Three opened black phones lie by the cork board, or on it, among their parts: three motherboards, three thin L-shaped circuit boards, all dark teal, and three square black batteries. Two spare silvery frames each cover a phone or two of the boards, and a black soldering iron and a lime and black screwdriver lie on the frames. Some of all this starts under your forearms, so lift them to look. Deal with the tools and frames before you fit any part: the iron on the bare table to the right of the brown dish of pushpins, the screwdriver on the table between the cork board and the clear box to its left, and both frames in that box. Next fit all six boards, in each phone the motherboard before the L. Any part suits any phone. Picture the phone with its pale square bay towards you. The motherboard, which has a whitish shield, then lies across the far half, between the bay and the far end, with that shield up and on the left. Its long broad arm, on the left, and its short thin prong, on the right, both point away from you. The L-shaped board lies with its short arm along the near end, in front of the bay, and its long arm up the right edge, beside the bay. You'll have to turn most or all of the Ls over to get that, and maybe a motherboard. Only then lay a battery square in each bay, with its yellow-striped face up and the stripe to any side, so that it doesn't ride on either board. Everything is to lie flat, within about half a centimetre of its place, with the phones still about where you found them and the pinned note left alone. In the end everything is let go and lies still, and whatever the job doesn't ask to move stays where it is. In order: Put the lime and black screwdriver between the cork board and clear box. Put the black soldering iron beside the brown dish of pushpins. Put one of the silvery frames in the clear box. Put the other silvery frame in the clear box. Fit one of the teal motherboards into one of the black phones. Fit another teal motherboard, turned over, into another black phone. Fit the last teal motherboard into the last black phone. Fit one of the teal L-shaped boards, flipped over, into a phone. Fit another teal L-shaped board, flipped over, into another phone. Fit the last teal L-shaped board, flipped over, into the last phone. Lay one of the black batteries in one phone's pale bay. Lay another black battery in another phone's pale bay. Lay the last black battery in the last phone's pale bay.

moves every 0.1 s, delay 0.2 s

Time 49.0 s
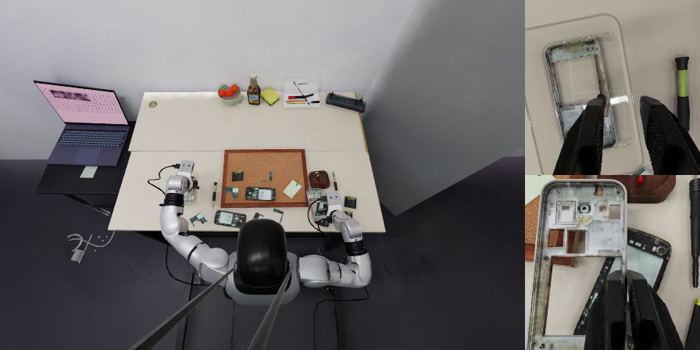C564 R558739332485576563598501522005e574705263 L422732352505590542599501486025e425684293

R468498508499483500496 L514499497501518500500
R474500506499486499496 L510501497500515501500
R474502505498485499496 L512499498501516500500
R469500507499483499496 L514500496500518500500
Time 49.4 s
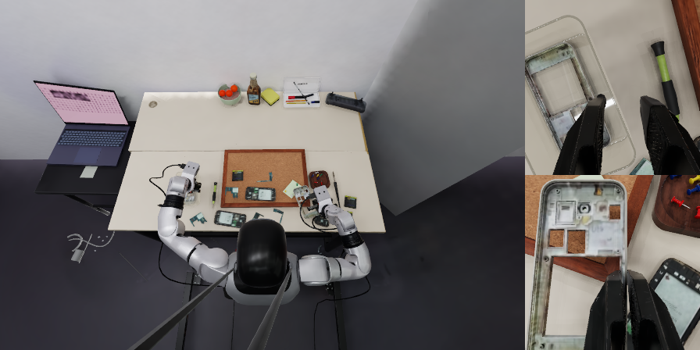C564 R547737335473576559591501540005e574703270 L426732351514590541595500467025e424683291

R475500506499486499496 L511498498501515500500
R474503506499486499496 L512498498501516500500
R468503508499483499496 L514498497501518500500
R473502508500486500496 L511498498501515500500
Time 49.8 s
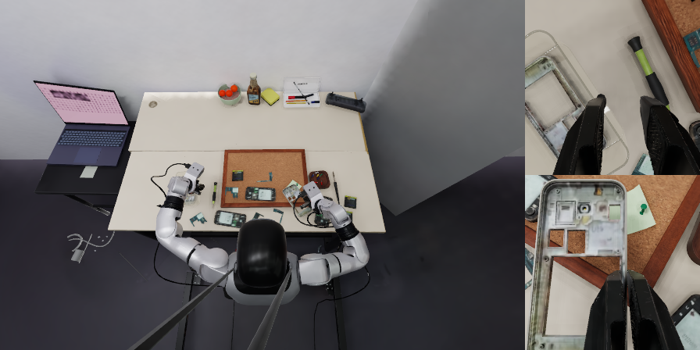C564 R536736338462576552581501558005e572701278 L431732349523590536586499449025e423682290

R473506507499486499496 L512498498501516500500
R469507509500484499496 L514498498501518500500
R472504509501486500496 L511498498501515500500
R473507508500485499496 L511499498501516500500
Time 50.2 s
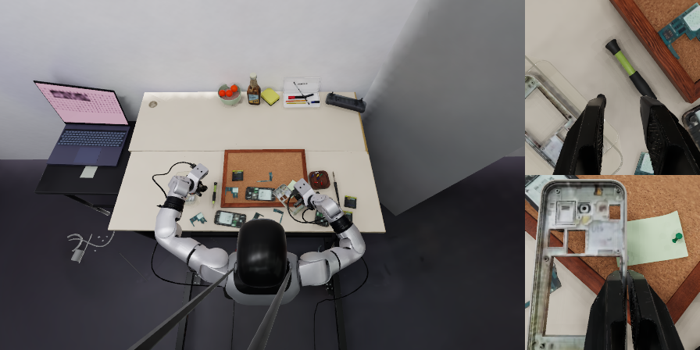C564 R526737341452576544569501573005e569700285 L435732347530590531574498433025e423681290

R468506510500482499496 L513499497501518500500
R472504510501485499496 L510499499501515500500
R474507509500485499496 L512500498501516500500
R469506510501483499496 L514502498501518499500
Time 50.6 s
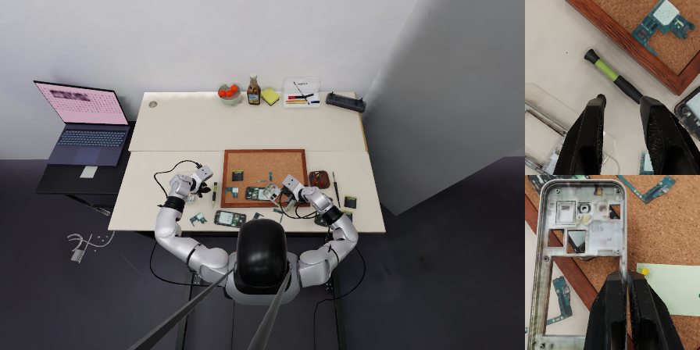C564 R516738344445576534554502584005e564700293 L439732346536590525560498420025e423681290

R472503510501485499496 L512502498501515500500
R473505509501485499496 L513502498501516499500
R469506511501484499496 L514502497500519499500
R473503509502487500496 L512501499501515499500
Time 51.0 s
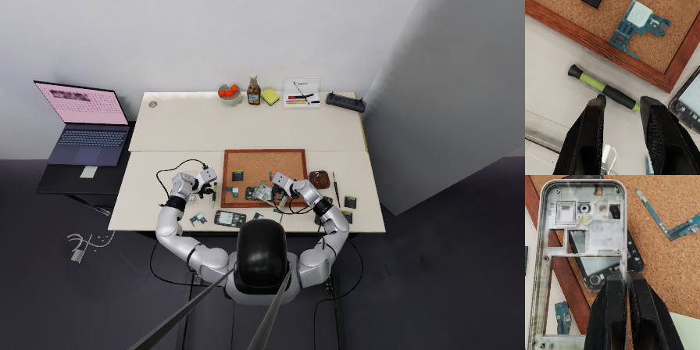C564 R508740346440576525541502591005e558699299 L442732345540590519546498411025e424682291

R481507509502491498496 L511502498501515500500
R481509508502493499496 L513502497501518500500
R479510508502494499496 L517503496501522499500
R486511507502497499496 L518503496501524499500
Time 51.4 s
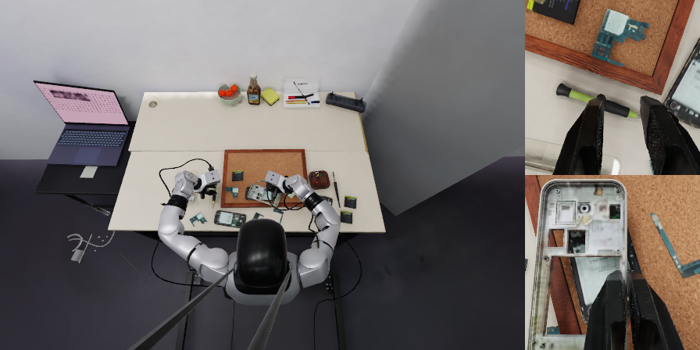C564 R499742349437576517528502596005e551699303 L447733343544589510527497404025e425683293

R493507505 L517503495501524499500
R495503503 L517503495501524499500
R497500502 L516503495501522499500
R496499502 L516503496501522499500
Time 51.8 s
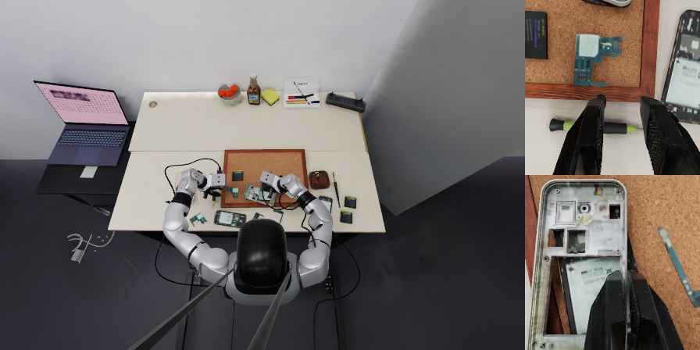C564 R496746350437576516527502596005e546700304 L453734341546589497499498400025e428685296

R496499501502498499516 L512502497501517500500
R497499501501498499516 L509501498500512500500
R496498501502498499512 L504500499500506500500
R497498501 L503500500500503499500
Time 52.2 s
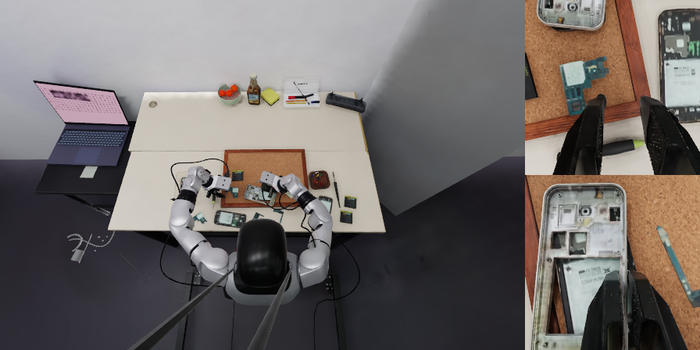C564 R496746350437576516527502596018e546700304 L456735339545589488478498402025e431686299

R497498501 L502500501
R498498501 L503500501
R500493501 L503500501
R500489500 L502500501
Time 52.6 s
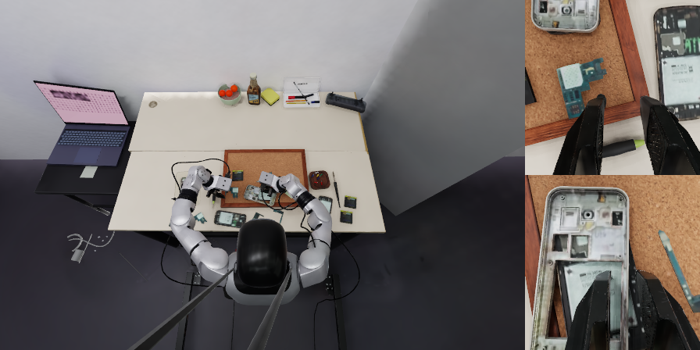C564 R495746351437576516525500597019e546700305 L457735339545589487476498403025e432687299

R500491499
R500491500 Le500494501
R500491500 Le500493501
R501489500
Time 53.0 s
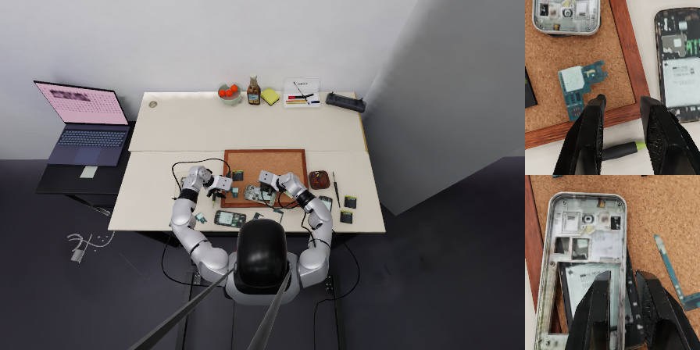C564 R495743351438577517525499597019e546699305 L457735339544589487475498403025e432686300

R500489500 L499501499
R500489500
R500490500
R500493499
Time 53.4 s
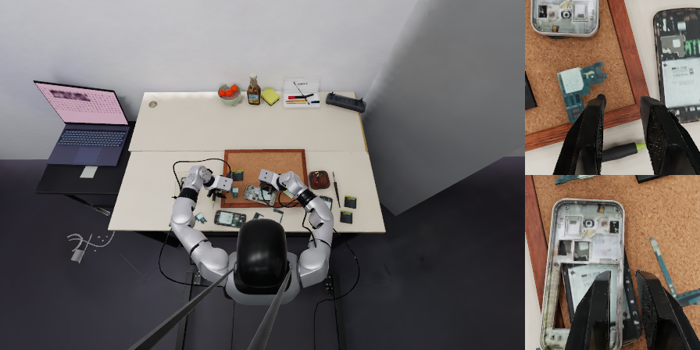C564 R496740351438577517525499597019e547697305 L457735339545588486475498403025e432685300

R500495499
R500497500
R500497501
R500498501
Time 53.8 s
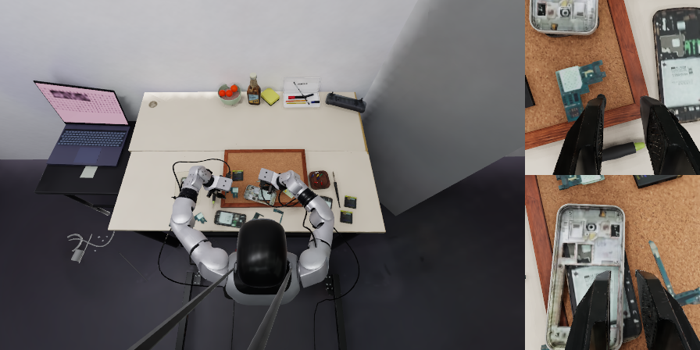C564 R496739351438577517525499597019e547697305 L457735339545588486475497403025e432685300

hold
hold
hold
hold
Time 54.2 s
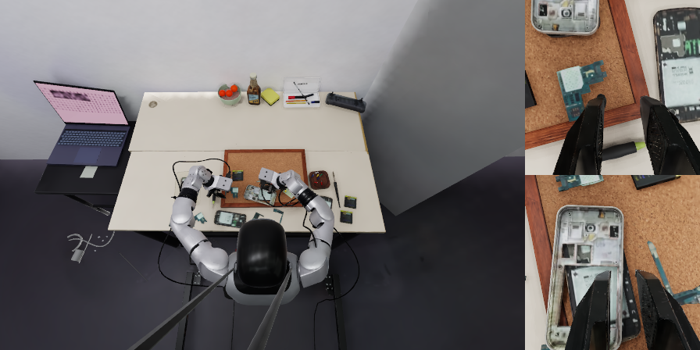C564 R496738351438577517525499597019e547696305 L457735339545588486475498403025e432685300

hold
R507500498 L506500499
R514500496 L512500499500500499500
R525500492 L526500497499501498500
R531502489 L538500496499502496500
R523501491 L532500496499502497500
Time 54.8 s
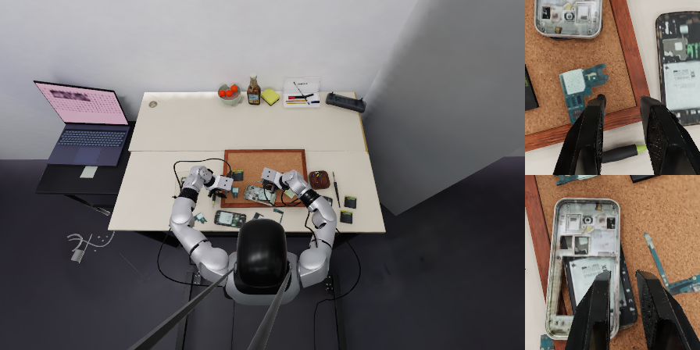C564 R501738350438577517526499596019e551696304 L460735339545588487476498403025e432685300

R513501493 L534502495499501497500
R509502494 L536504496499501497500
R512503495 L540505494499502496500
R507502496 L534505495499502497500
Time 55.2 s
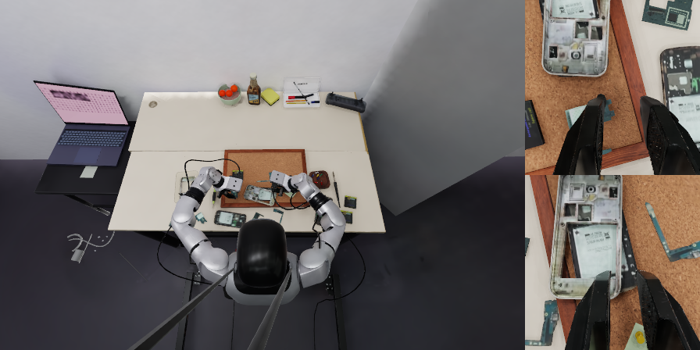C564 R508739348438577517526499597019e556696301 L472735338549586486475498403025e434685301

R502501498 L528504496
L523504497499501498500
L519504497
L516503497
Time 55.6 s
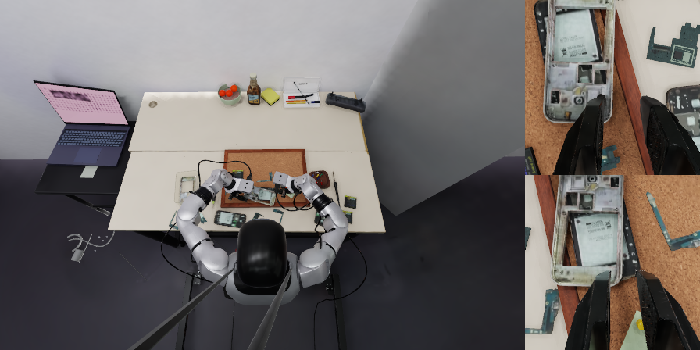C564 R509739347438576517525499597019e558697300 L481737337551585485475498403025e437686303

R501502499 L513503497499501498500
L512502497
L511502498
L511503497
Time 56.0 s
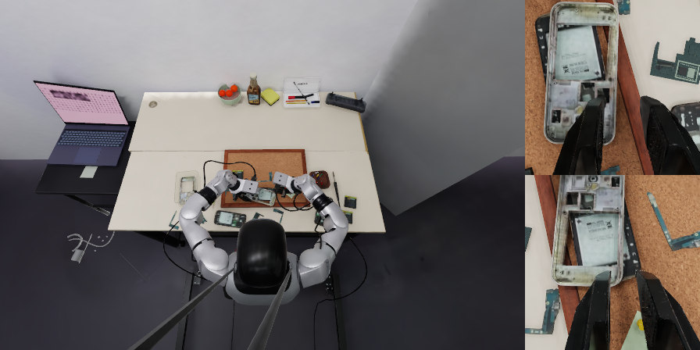C564 R510739347438576517525500597019e558697300 L485738336552584484474498403025e438687304

L511503498500501499500
L509502498
L506501497
L503501497
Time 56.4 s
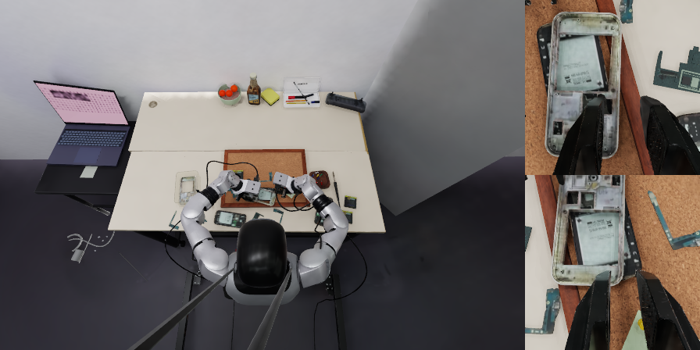C564 R510739347438576517525500597019e558697299 L488739336552584485474499403025e439688305

L503501497
L503501497
L503501498
L502501498
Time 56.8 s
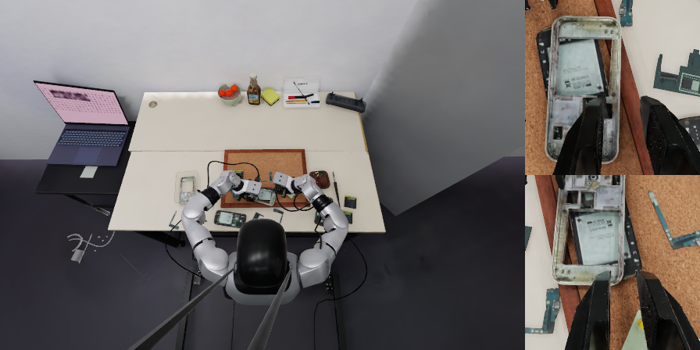C564 R510739347438576517525500597019e558697299 L488739336552584485474499403025e440688305

L502501499
hold
hold
hold
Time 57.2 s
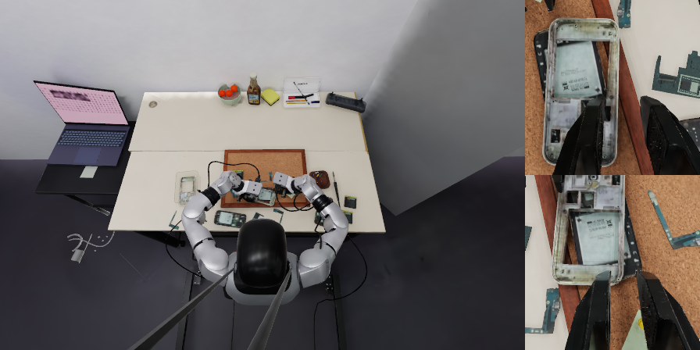C564 R510739347438576517525500597019e558697299 L489739335553584484474498404025e440688305

hold
L502504500
L504507501500501500500
L507513502500502500500
L508518503
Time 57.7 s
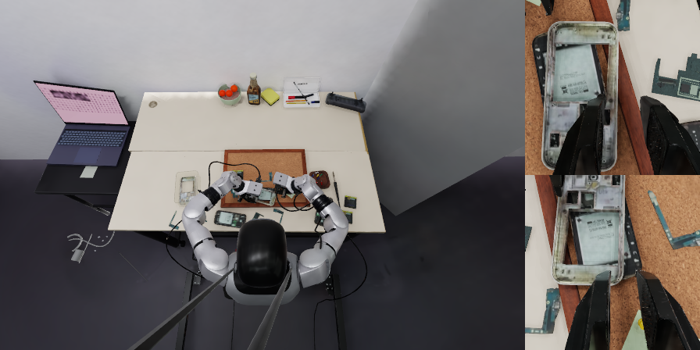C564 R510739347438576517525500597019e558697299 L490740335553583483473498404025e441689305

L504518502
L501516502
L499511502
L499508501
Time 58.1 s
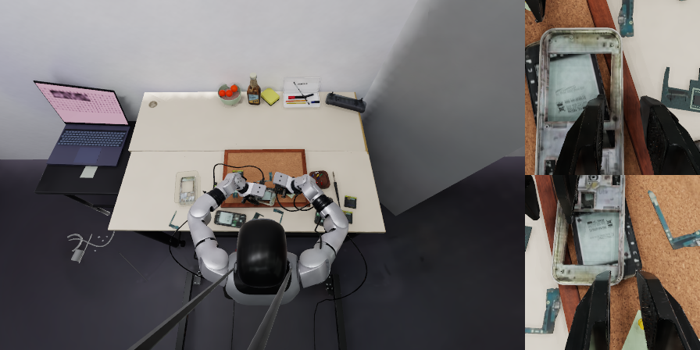C564 R510739347438576517525500597019e558697299 L493745335553583482472498404025e444692306

L498504501500501501474
L498502500500501501474
L498502500500501501487
L498502500
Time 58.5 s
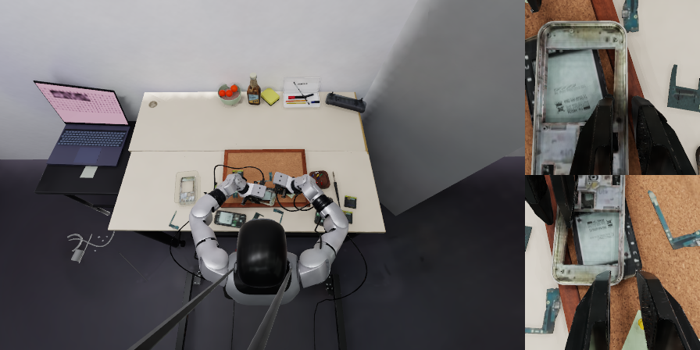C564 R510739347438576517525500597019e558697299 L493746336554583482471498404001e445693306

L497502500
L498501500
L498496500
L498491500
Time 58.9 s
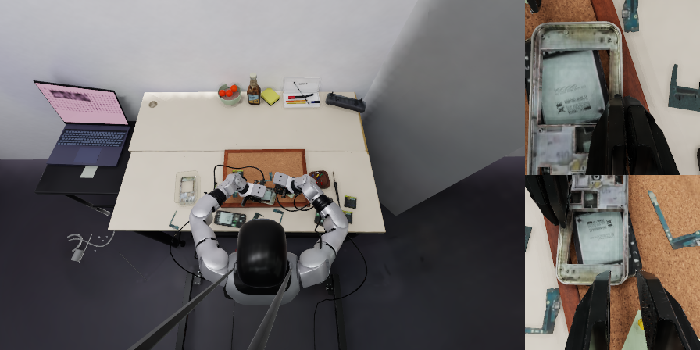C564 R510739347438576517525500597019e558697299 L493746336553583482471498404001e445693306

L499482500
L502474500
L503479500
L504488500
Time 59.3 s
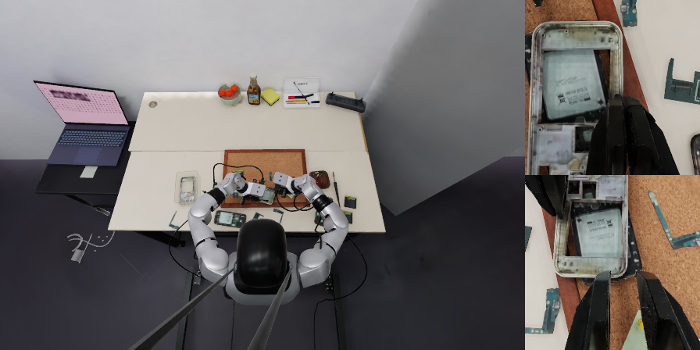C564 R510739347438576517525500597019e558697299 L491743336551585483471498404001e444691306

L504494500
L504494501
L504494501
L504494501
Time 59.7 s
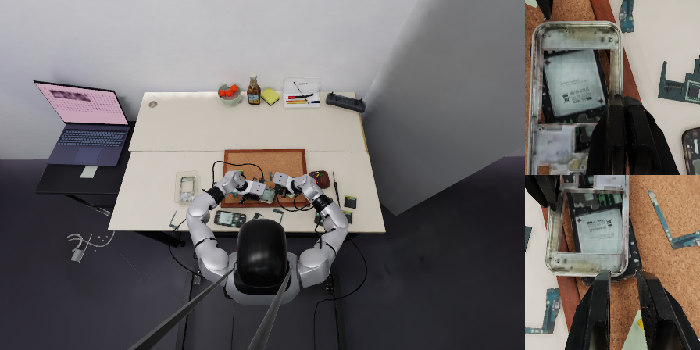C564 R510739347438576517525500597019e558697299 L491741336551584482471497404001e443689306

L503496501
L502497500
hold
hold
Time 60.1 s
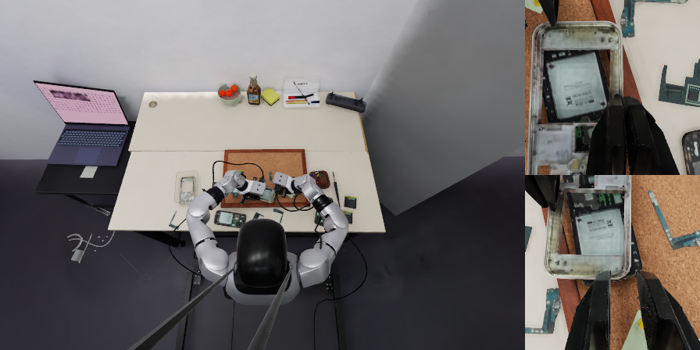C564 R510739347438576517525500597019e558697299 L492740336552584482471498404001e443689306

hold
hold
L496499501500497500500
L492499502500495500500
L485497503500489500500
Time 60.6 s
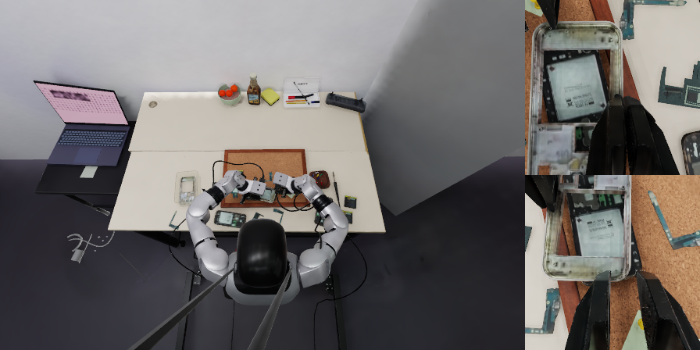C564 R510739347437576517525500597019e558697299 L492740336552583482472498404001e442689306

L480497504500484500500
L474497503500480500500
L474496503499479500500
L473496503499478500500
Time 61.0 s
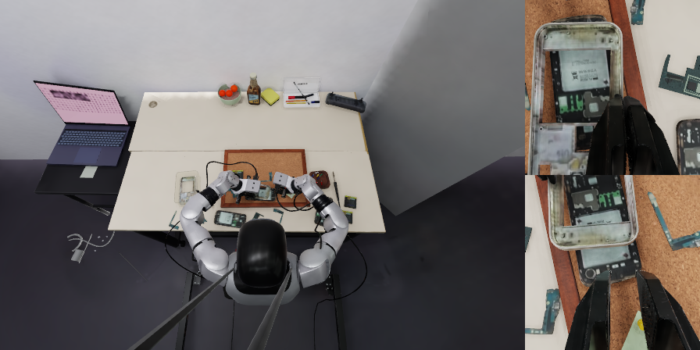C564 R510739347437576517525500597019e558697299 L485738338554584493489499401001e437687303

L474496503499478500500
L472496503499478500500
L472495504500478500500
L472496504500477500500
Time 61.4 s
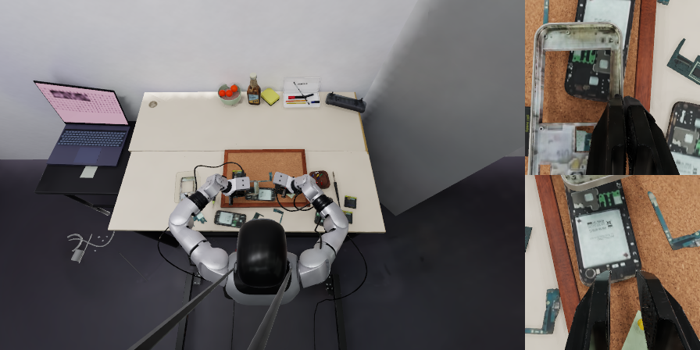C564 R510739347437576517525500597019e558697299 L475736340553584508516499401001e430685298

L472496504499477500500
L472496504499478500500
L470496505499478501500
L469497504499477501500
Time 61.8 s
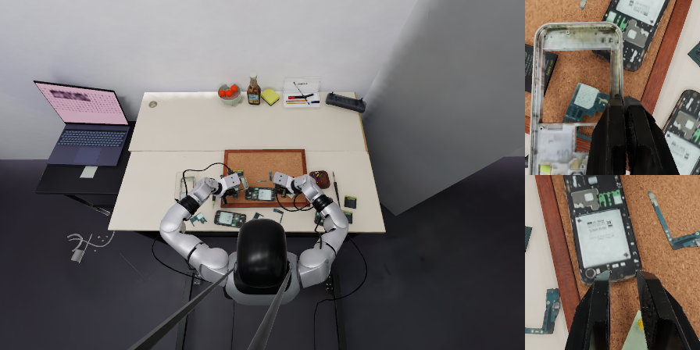C564 R510739347437576517525500597019e558697299 L465733342549584522542500409001e425682293

L469498504499477500500
L469500504500477500500
L469501505500477500500
L468502505500477501500
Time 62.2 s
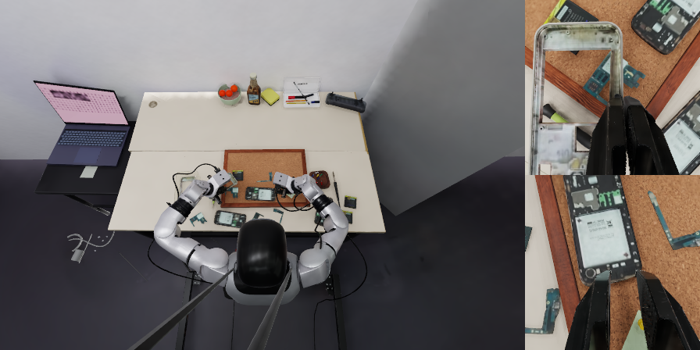C564 R510739347437576517525500597019e558697299 L455732345541585534564500423001e422681289

L467503505499477501500e496506493
L465504505499476501500e497507494
L465502506500476501500
L467501506501476500500
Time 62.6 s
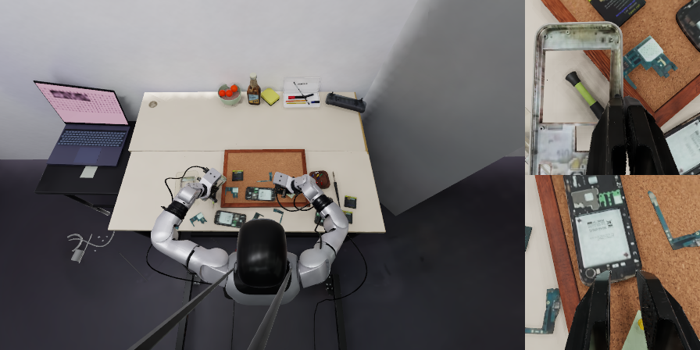C564 R510739347437576517525500597019e558697299 L444733347528585544584501445001e421681286

L465503505500476501500
L464504504499476501500
L463504504499476501500
L467505502499477500500
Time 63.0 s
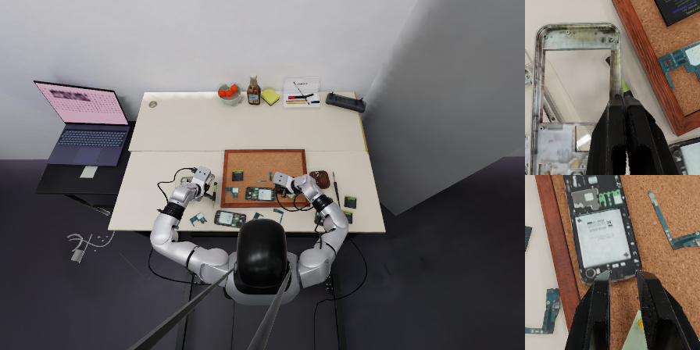C564 R510739347438576517525500597019e558697299 L434732349516585551594502467001e420683285

L470505501499480500500
L476505501499484500500
L479506500499486501500
L483506499499488501500
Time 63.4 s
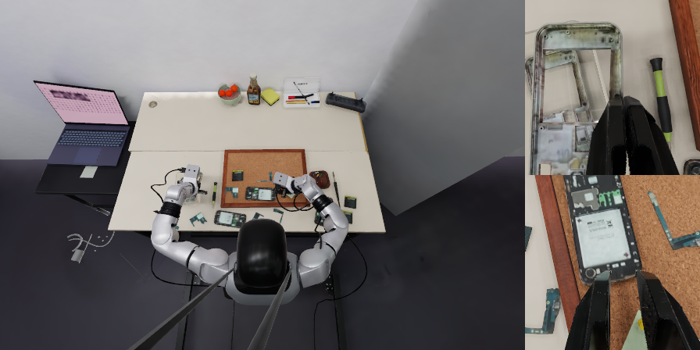C564 R510739347438576517525500597019e558697299 L425733351504585553599502489001e421683286

L485505499499490501500
L487505499499492500500
L487505499499493501500
L490504499499495501500
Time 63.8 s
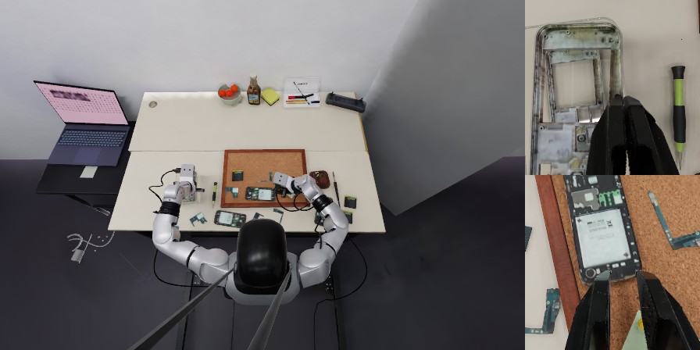C564 R510739347438576517525500597019e558697299 L421733352498585553600502501001e421684287

L491504499499495501500
L490504499499494500500
L492504499499495500500
L494503499499497501500
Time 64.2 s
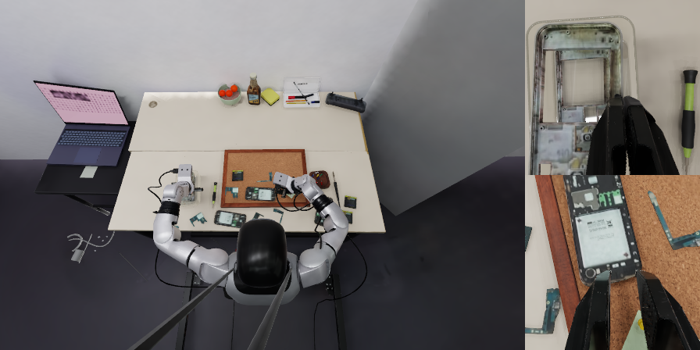C564 R510739347438576517525500597019e558697299 L418734352494585553600503506001e421685287

L496503498
L497503498
L497503498
L496503498
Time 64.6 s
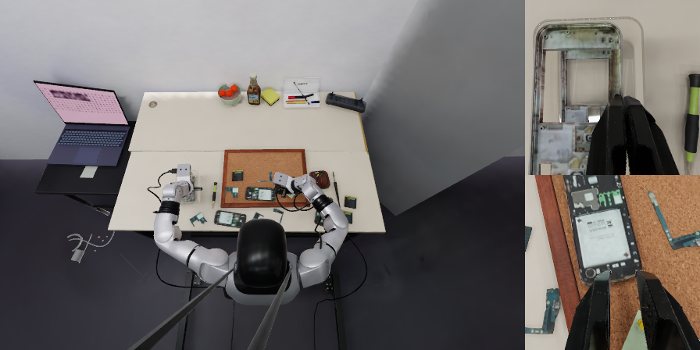C564 R510739347438576517525500597019e558697299 L418734352493585553600503508001e422685287

L497503498
L498503498
L499502498
hold
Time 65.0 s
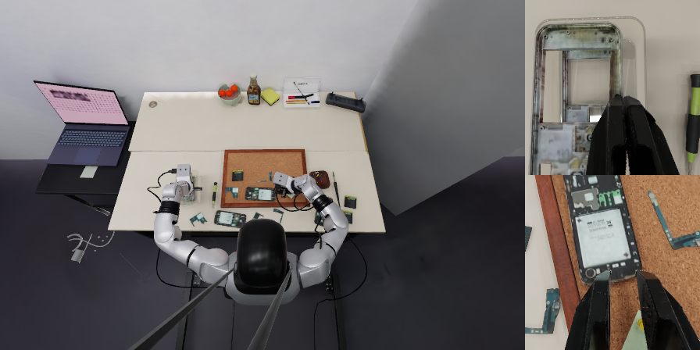C564 R510739347438576517525500597019e558697299 L417734352493585552600503509001e422685287

hold
hold
L498501503
L497502506500499502500
L497509508499498503500
